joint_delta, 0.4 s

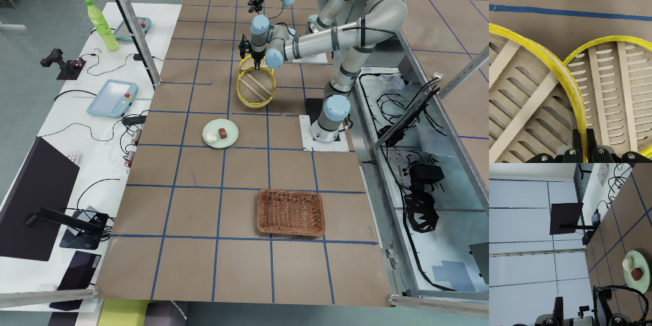R joints 73 -110 137 -171 -19 55, 436 -97 422, 53 82 -21, -11 -18 -98, 35. L joints -104 -88 -118 -61 71 -14, 390 53 185, -1 -33 -95, 0 -95 33, 8. Camera 447 1126 1014, 0 -48 -88, -100 -3 2

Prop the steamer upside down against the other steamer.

R501501500499499501501 L494469456579511491492
